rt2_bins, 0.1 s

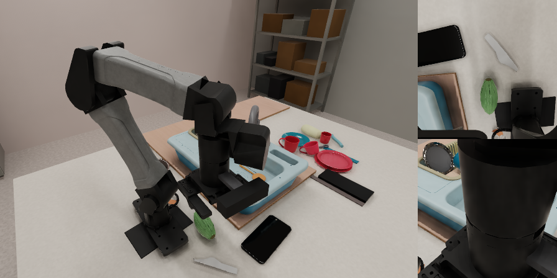R 85 -92 122, 2 -2 -100, -100 6 -2, 70. Camera -133 -405 508, 51 69 -51, 80 -59 0

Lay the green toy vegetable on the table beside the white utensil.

0 129 128 129 128 128 128 0
